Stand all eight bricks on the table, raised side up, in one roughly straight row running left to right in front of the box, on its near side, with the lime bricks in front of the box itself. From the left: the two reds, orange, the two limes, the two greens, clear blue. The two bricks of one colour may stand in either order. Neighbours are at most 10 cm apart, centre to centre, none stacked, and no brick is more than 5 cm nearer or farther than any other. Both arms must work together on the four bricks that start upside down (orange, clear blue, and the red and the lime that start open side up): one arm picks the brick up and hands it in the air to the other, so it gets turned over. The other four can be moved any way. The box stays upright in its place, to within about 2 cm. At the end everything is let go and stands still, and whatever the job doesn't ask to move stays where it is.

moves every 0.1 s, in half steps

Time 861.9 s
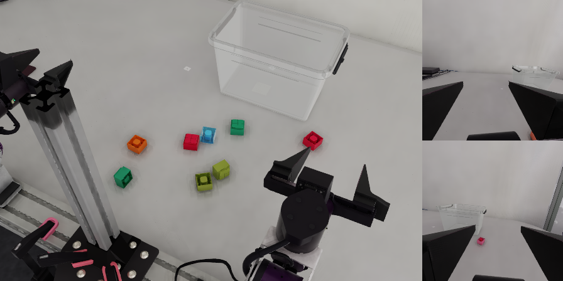C549 R551630354550503587587489451089 L419632421547503588588497453089

R501506508498502502462 L517502489491508495480
R504512514495504505463 L533504481484516490480
R502524524489504510477 L563506464473532484489
R503530530486506512495 L583510451462542480500
R500536538484504515500 L596514442456548478500
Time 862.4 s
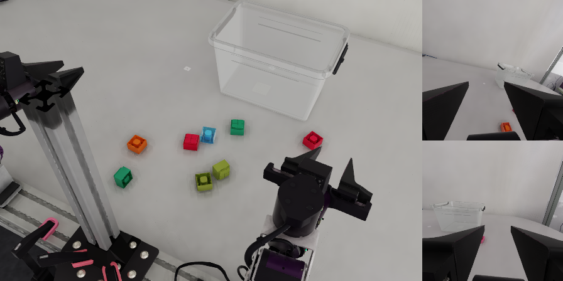C549 R551634358553510584585492448052 L432633413566512574574472439069

R502538540482504515500 L598516440454550479500
R504540540480506515500 L595516445456548478500
R504540542480508515500 L589520448458544480500
R503542548480508515500 L578524453461538486500
R504544550480508515500 L568530459464534491500
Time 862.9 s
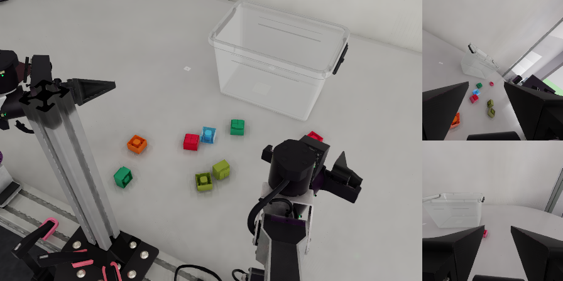C549 R552641368556527579582496443052 L453633399591513538537436433069

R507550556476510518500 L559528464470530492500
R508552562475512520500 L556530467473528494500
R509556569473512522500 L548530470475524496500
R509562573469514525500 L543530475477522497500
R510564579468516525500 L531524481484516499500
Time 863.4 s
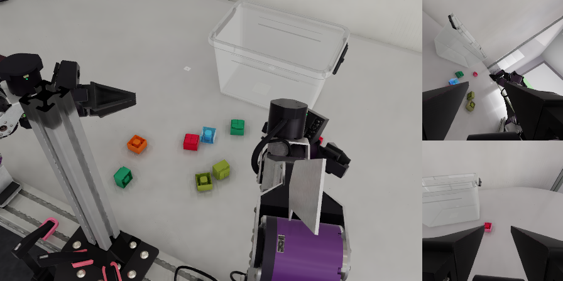C549 R553654384555553565576501435052 L464636392598509516517421442069

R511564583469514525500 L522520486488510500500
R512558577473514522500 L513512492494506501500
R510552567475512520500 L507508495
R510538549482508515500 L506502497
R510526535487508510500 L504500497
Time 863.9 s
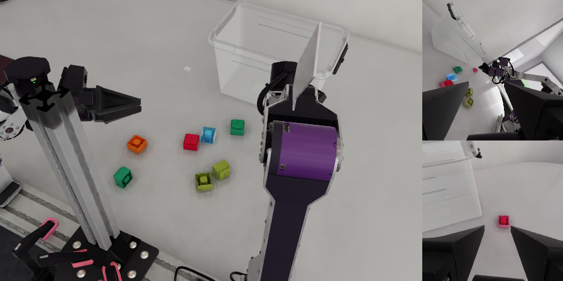C549 R554665400549572548570500428052 L466638391599509513515418444069

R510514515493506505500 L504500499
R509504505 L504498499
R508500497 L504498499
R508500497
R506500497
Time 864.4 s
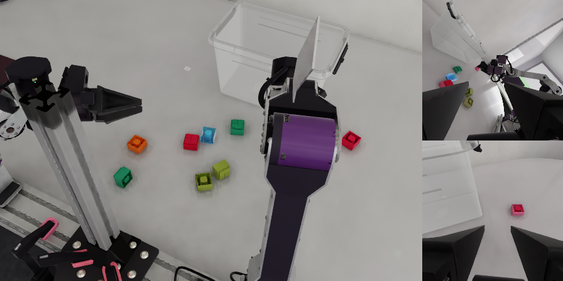C549 R555666402549574546569500427052 L466638391599510512515418445069

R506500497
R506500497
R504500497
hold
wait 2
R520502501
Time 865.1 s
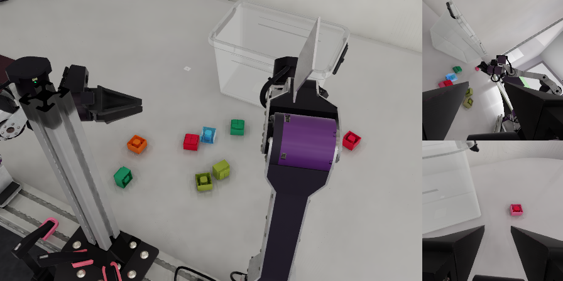C549 R556666401549574546568500427052 L466638391599509512515418444069

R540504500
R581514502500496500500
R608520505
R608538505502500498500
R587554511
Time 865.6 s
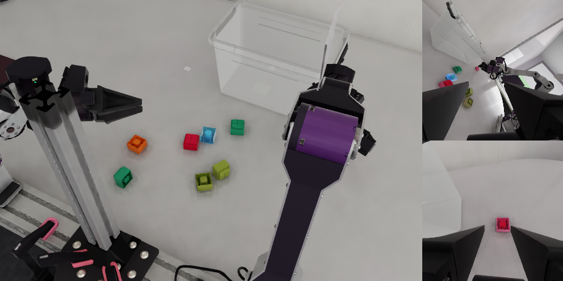C549 R575671402548574548571500429052 L466638391599509512515418444069

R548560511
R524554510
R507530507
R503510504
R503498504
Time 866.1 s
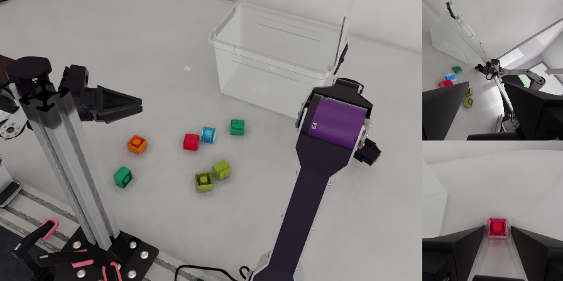C549 R579680403547575546570500429052 L466638391599509512515418444069

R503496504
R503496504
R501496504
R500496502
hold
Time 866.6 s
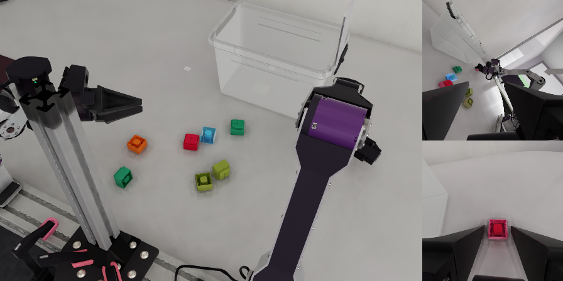C549 R580680404547575547571499429052 L466638391599509512515418444069

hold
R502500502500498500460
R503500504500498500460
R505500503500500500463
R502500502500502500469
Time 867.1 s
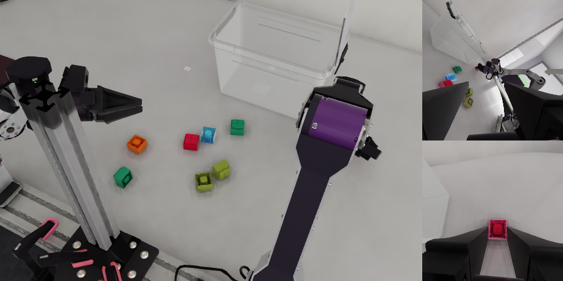C549 R580679404547574548571500430031 L466638391599509512515418444069

R495480495499502506469
R488464488498502510469
R471436484500506526490
R457422482501510542490
R438420479500514553490
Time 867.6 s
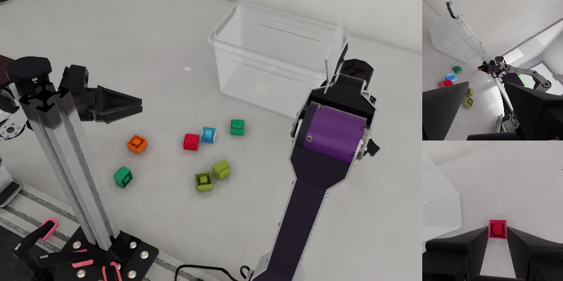C549 R571670400529586543566515426031 L466638391599509512515418444069

R424424478499514557490
R409438476497512557490
R406448478497512559490
R401456477495512559490
R399458475493512560490
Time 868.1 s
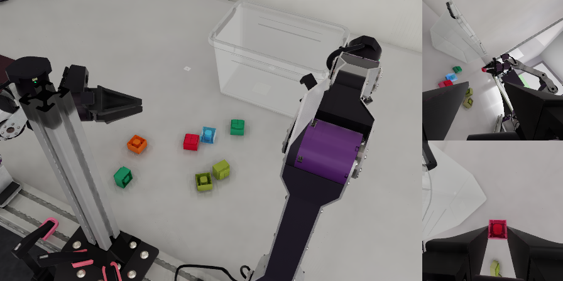C549 R548658394484591539540542418031 L466638391599509512515418444069

R395458476495510559490
R397458476495510559490
R395460474493510560490
R394466468491512562490
R394466468491510562490
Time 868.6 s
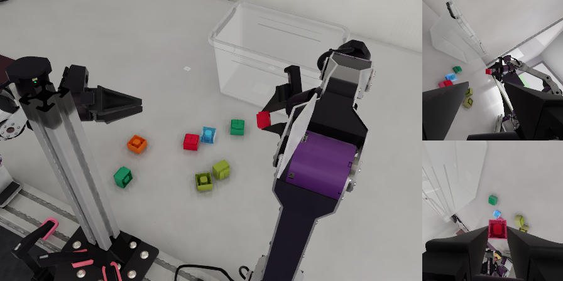C549 R522647389441570540503551414031 L466638391599509512515418444069

R394468468493510560490
R405470472494508554490 L517498491498502500500
R412474469495506547490 L532496485496502501500
R435482476497504533490 L572494467492504499500
R450488479499500518490 L604494453488506500500
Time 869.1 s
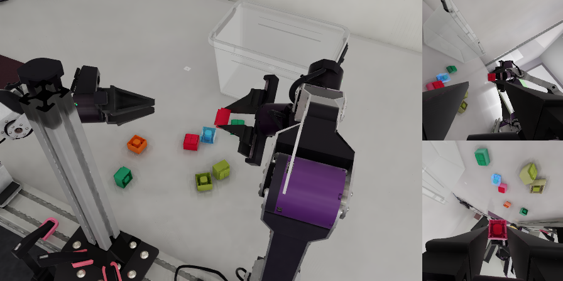C549 R503640384421543543476543413031 L475636388599509512514416448069

R474496488499500508490 L624502450486510502500
R487498492 L629508460486510504500
R495500497 L604512480492506503500
R496500499 L578514494
R496500499 L547514503
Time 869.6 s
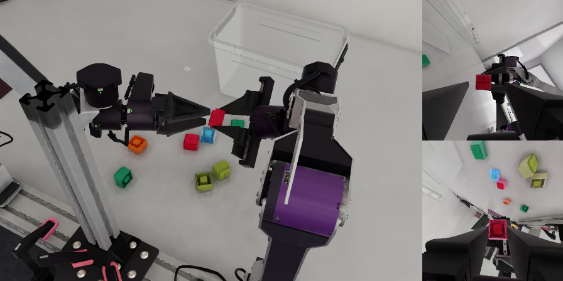C549 R501639384420542543475543413031 L499637382599510507512413453069

R495500497 L531510503
L514506502
L506504501
hold
hold
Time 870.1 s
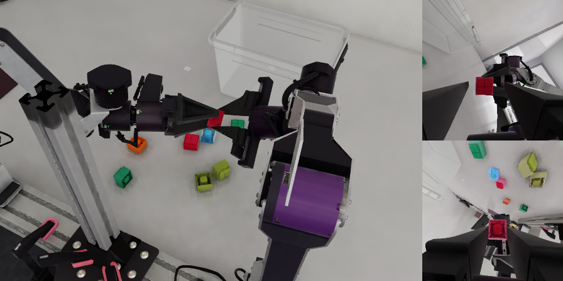C549 R501639383420542543475543413031 L502637382599511507513413453069

hold
L502502502500500500460
L503504504500500500460
L501504504500500500460
L500500502500500500466
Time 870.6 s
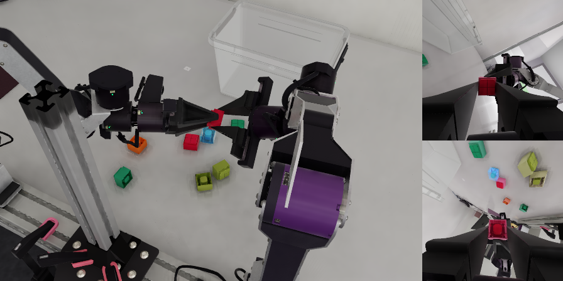C549 R501639383420541543475543413031 L502638383599511507513413453031

L500496502500500500470
L500496502500500500470
L500496502500500498470
hold
R500502500500500500537
R500502500500500500537
R500500502500500500530
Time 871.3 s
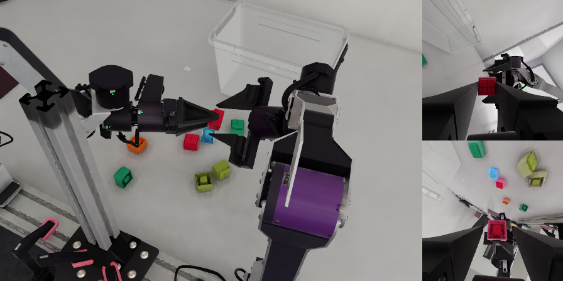C549 R501639383420541543475542413062 L502638382599511507513413453031

R500498502500500500510
hold
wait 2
R513494494 L484500500501500504490
R526488486 L467500499501500508490
R558476473516512487500 L453512513502498524490
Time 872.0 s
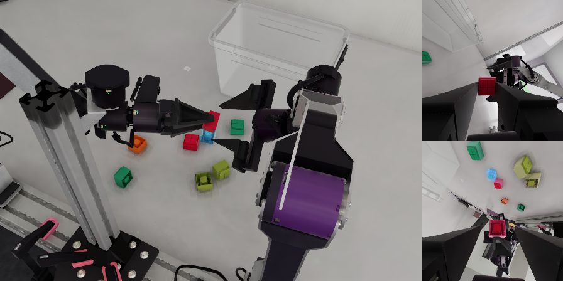C549 R504638381420542543476544413067 L499640382598517506518413453031

R585468462531524477500 L450522528504496538490
R599466450541534467500 L452524542507492543490
R602476442545540465500 L457526547507492545490
R592482443545538465500 L462530555506492550490
R585486446541534467500 L463538558506492554490
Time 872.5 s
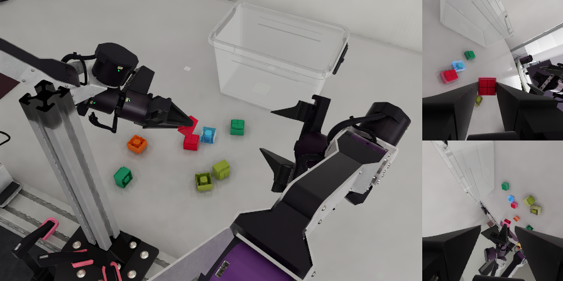C549 R526632369447539575474577442067 L487651391581558511555432451031

R563492460529524477500 L463542560507492556490
R546496473518518487500 L463546562507492558490
R524498486509510493500 L463558560506492562490
R511500492502504498500 L465566558506492562490
R504498497 L473572549506492562490
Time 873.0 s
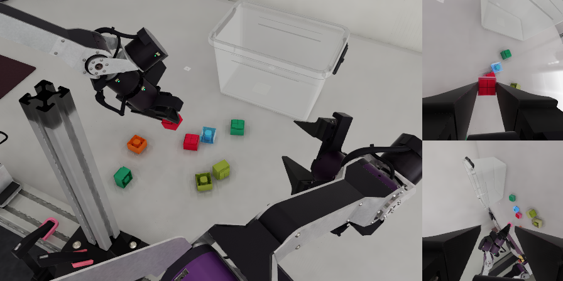C549 R533632365458534584476585453067 L478664405542589520583471452031

L478576540503494560490
L490572526503498546490
L496564515501498534490
L497548507501498520490
L500534502499500508490
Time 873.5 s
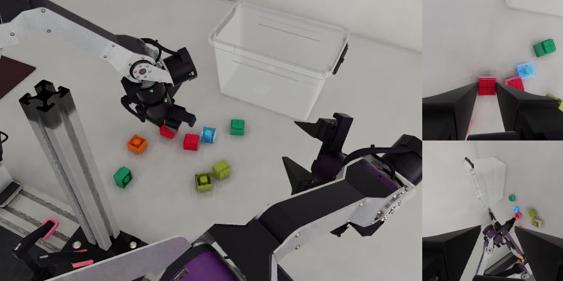C549 R533632364458534584475585453067 L475678410513597522589498455031

L500518500
L500506500
hold
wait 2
L500502500502502502517
L500502500502502502517
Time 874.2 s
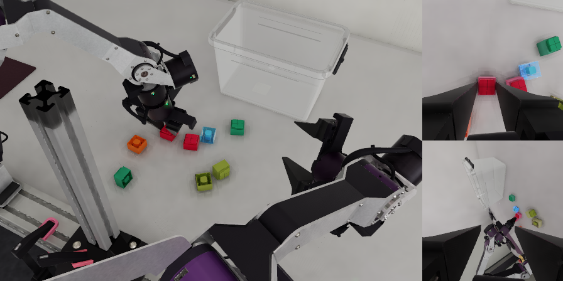C549 R533632364458534584476585453067 L475679410513597522589499455039

L500500500500500502514
hold
hold
hold
hold
L497480496500504500500
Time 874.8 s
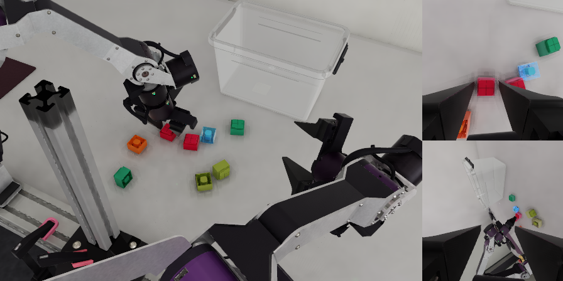C549 R533632364458534584476585453067 L475679410512597522589499455047

L495460495500506502500
L513446494497536507500
L536438494495564507500
L554452496491572507500
L562466498492576511500
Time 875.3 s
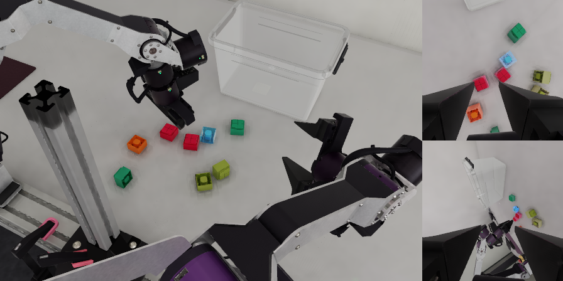C549 R533632364458534584476585453067 L480667408512598513558504418047

L563486500492572513500
L562496498492568513500
L558500497492562513500
L556500497492558511500
L548502499493548509500
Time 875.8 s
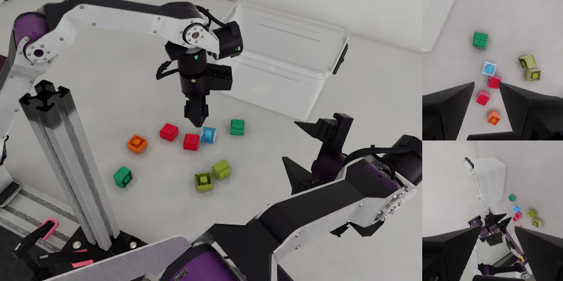C549 R533632364458534584476585453067 L492665408504600503501503400047

L540502500495538507500
L530502499497526505500
L522502499496516503500
L512502498498508502500
L506502499
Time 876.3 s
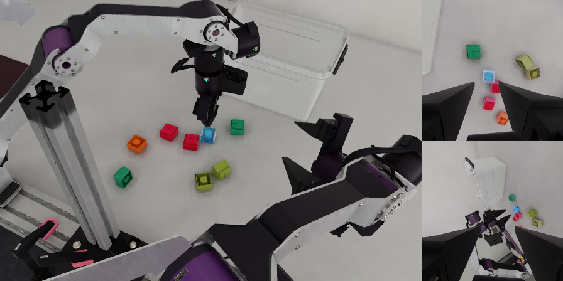C549 R533632364458534584476585453067 L498665408500600500484501401047

hold
hold
hold
L497510496498502500505
L495522495498504500505
L493550493498508500500
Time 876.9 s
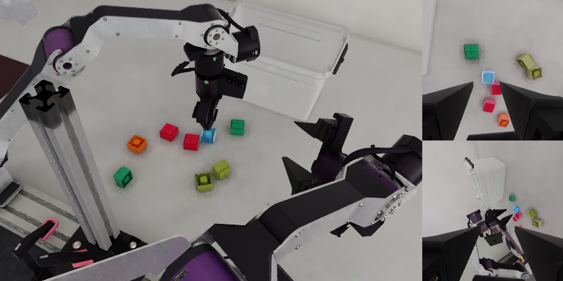C549 R533632364458534584476585453067 L498669408500600500481500402051

L493572493500510500500
L491566493498506500500
L493550495
L496526499
L498512498
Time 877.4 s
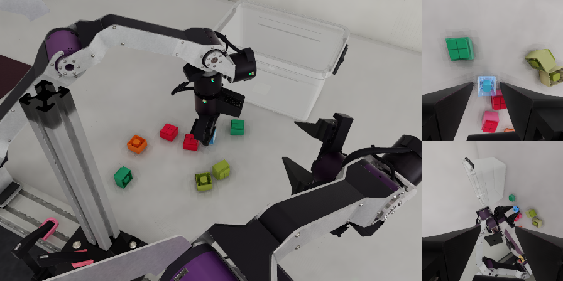C549 R533632364458534584476585453067 L497679407500600500478500403052

L498502500
hold
hold
L500502500500500500460
L500500500500500500460
L500500502500500500464
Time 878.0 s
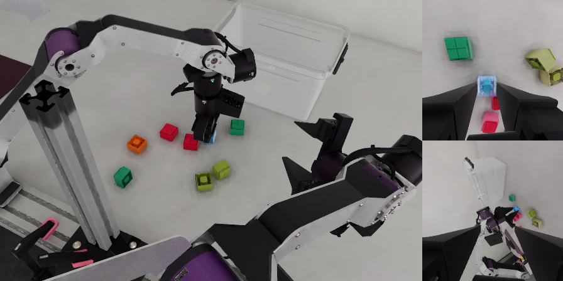C549 R533632364458534584476585453067 L497680407500600500477500403031

L500500502500500500470
L500500500500500500470
L500500500500500500470
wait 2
L502478500497498494490
L502456498492498489490
L509438491480494473490
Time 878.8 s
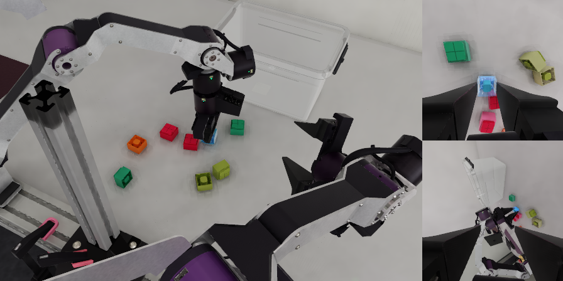C549 R533632364458534584476585453067 L498677405505600493477495403031

L517424491471490456490
L521424491470488450490
L524428482468488450490
L528436469466488451490
L531442467466488453490
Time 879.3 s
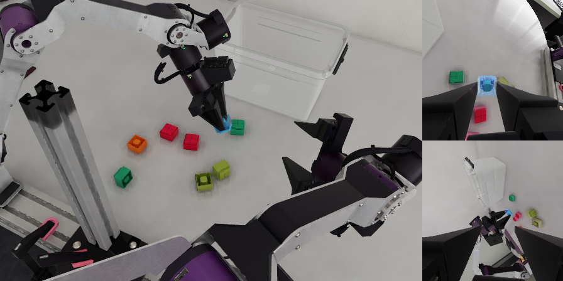C549 R533632364458534584476585453067 L507660398548581467479474406031

L533450463466488453490
L535454462466488453490
L527460463469492458490
L525464466474494462490
L523470468476494465490
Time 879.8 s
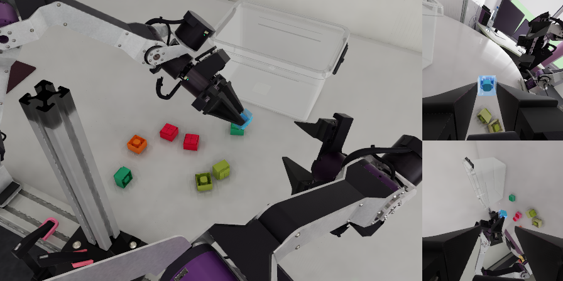C549 R533632364458534584476585453067 L516648390578544455474457413031

L521474466477494467490
L522476462479496469490
L521480464479496471490
R497504507 L519484467480496475490
R492506513 L518494471482498478490
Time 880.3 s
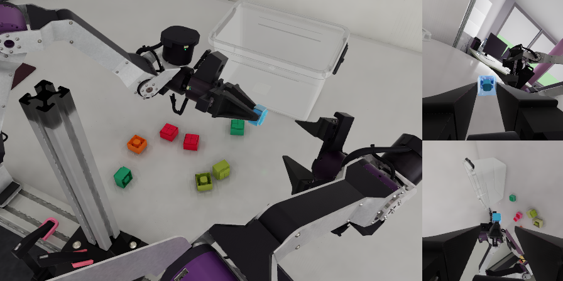C549 R533631365458534585475585454067 L523638383588511454465450421031

R484512529 L518496475487498482490
R476520540 L517498479490498487490
R467524550 L508504487493498495490
R462528555 L503506493
R463528550 L502506498
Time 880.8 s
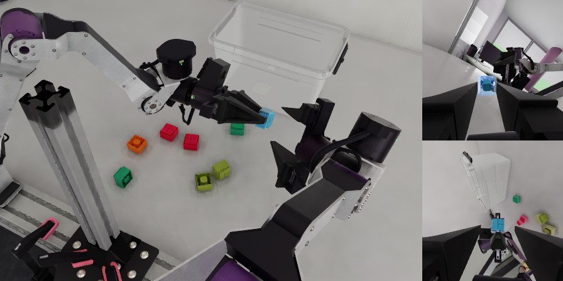C549 R529635377460533585476586455067 L525637381589501455462449423031

R466526542 L502504498
R476520530 L502504498
R483516521
R490512512
R494508503
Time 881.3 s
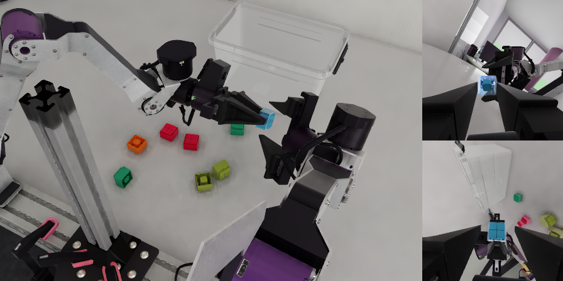C549 R525638382458534584476586454067 L525637380589501455462448423031

R496504501
hold
hold
hold
hold
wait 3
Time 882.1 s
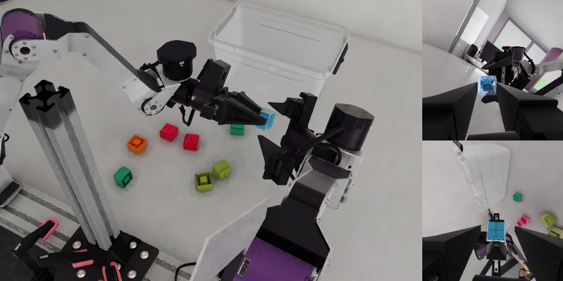C549 R524638382458534584476585454067 L525637380589501455462448423031

R502498502500500500460
R503496504500500500460
R502496502500500500460
R502498500500500500466
R500500500500500500469
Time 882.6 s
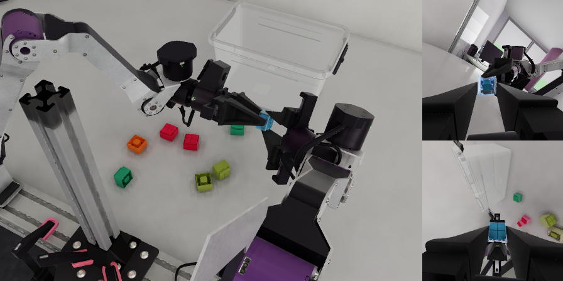C549 R525638383458534584476586454031 L525638380589501455462448423031

R500500500500500500469
R500500500500500500469 L500498500500500500522
L500498500500500500522
L500498500500500500518
hold
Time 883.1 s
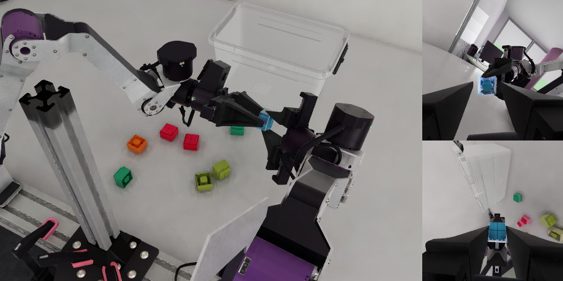C549 R525638383458534584476586454031 L525638380589501455462448423052

hold
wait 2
R508496487499500496490 L479500511
R514490474499498492490 L457500521502500502500
R533498465496494474490 L432518521517488516500
R551506462496492458490 L418530521532476525500
